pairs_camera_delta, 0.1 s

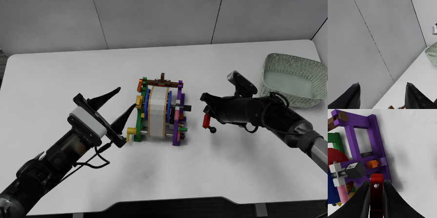R 130 4 768, -37 1 93, 80 52 31, 12. L -91 -20 613, 66 -66 36, 68 73 10, 42. Camera 861, -2 -43 -90

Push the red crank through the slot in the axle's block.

R: position x=-40 y=+25 z=-61 rotation rx=-4.0 ry=-13.5 rz=+5.6 grip=-12 | L: position x=+29 y=+35 z=-40 rotation rx=+14.2 ry=-1.0 rz=+13.3 grip=+1
